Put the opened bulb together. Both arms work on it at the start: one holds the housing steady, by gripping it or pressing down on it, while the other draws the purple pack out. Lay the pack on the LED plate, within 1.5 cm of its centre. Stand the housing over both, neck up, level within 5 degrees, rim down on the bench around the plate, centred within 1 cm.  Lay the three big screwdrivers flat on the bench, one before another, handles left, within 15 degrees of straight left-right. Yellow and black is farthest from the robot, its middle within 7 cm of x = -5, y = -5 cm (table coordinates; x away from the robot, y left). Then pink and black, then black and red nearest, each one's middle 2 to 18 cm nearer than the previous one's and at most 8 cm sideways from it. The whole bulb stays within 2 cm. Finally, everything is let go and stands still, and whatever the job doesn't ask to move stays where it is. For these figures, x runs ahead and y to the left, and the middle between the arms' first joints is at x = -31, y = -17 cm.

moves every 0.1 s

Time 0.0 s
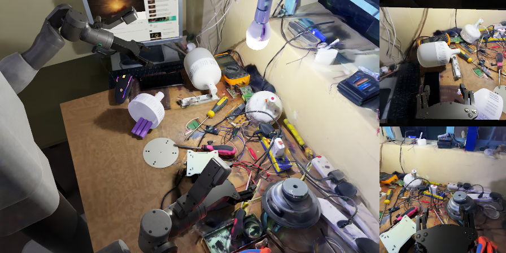C553 R533662334576526560563496422073e417655250 L465665449580557518523499403073e352655395

R491502512499497505500 L499502498494500500473
R482505525498495509500 L499504497489499500473
R480501530499494509500 L499503499489498500482
R480501529499494508500 L499503498489498500500
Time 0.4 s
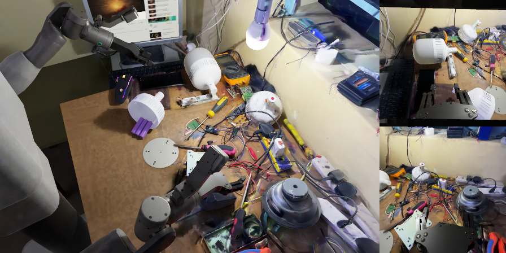C553 R526665342568537563567501426073e419656252 L464667447580559511524486404046e354655396

R478502529499494508500 L499503498488498500500
R478502529499494509500 L499503498488499500500
R477503528498494508500e513503507 L499503498488499500500e502497509
R476503528498494507500e514503506 L499504499487498501500
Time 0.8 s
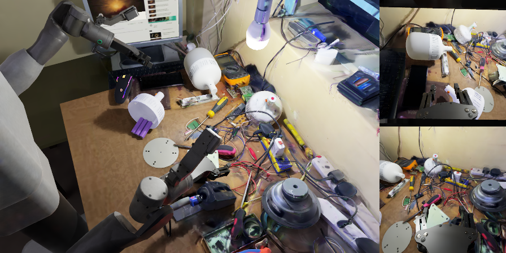C553 R519667351559546566572508431073e422657255 L464668446580560502524470408046e356655397

R476505527497493507500 L497506500489498502500
R476505526497494506500 L495510500490498503500
R475506526496494506500 L496510497488498502500
R474507524496494506500 L496509498489498502500
